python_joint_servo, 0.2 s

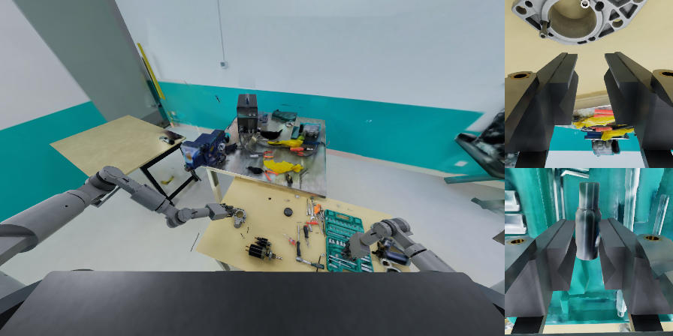R joints 82 -67 -85 -86 32 80 119, 332 -524 32, -1 -2 -100, -95 32 1, 16. L joints 30 62 35 -89 22 38 60, 563 137 123, 48 -48 -74, 71 70 0, 20. Torso joints 88. Base. Camera 105 1 959, 71 1 -71, 0 -100 -1
right.servo_j([1.433, -1.164, -1.485, -1.506, 0.551, 1.394, 2.080])
right.gripper.move(0.016)
left.servo_j([0.520, 1.087, 0.608, -1.555, 0.381, 0.666, 1.044])
left.gripper.move(0.020)
torso.move(0.088)
base.move(0.000, 0.000, 0.000)

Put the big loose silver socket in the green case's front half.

right.servo_j([1.433, -1.165, -1.485, -1.502, 0.551, 1.390, 2.078])
right.gripper.move(0.001)
left.gripper.move(0.022)
